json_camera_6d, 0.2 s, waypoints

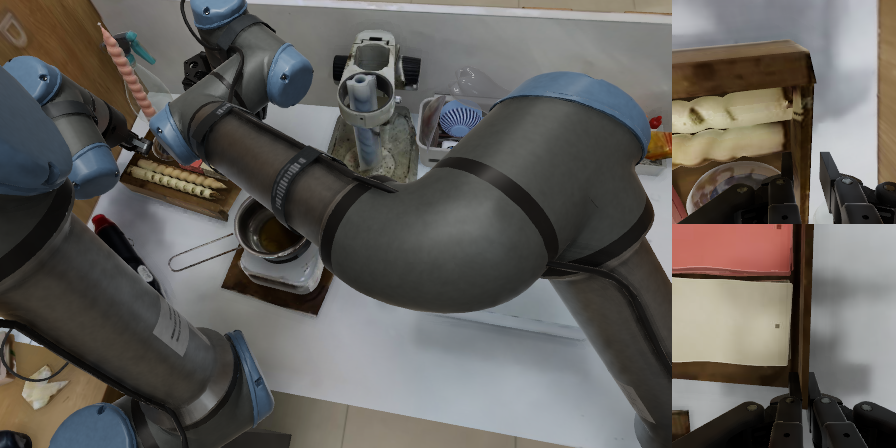R -158 -171 885, 1 42 91, 32 -86 40, 5. L -396 -153 897, 5 12 99, -92 -38 9, 21. Camera 753, -9 -44 -89
{"right": {"position": [-0.158, -0.171, 0.885], "rotation": [-0.946, -0.292, 0.141, 0.324, -0.859, 0.397], "gripper": 0.005}, "left": {"position": [-0.396, -0.153, 0.897], "rotation": [-0.389, 0.917, -0.089, -0.920, -0.382, 0.088], "gripper": 0.021}}

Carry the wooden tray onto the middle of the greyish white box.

{"right": {"position": [-0.158, -0.171, 0.885], "rotation": [-0.946, -0.291, 0.142, 0.324, -0.859, 0.397], "gripper": 0.000}, "left": {"position": [-0.394, -0.152, 0.899], "rotation": [-0.389, 0.917, -0.089, -0.920, -0.381, 0.091], "gripper": 0.000}}
